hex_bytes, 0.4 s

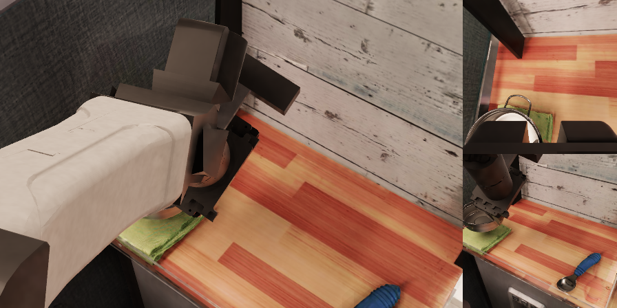R -45 528 354, 10 83 55, 83 24 -51, 5. Camera 587, 0 79 62, 100 0 0

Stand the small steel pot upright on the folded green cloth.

7FD807804800800800FFF
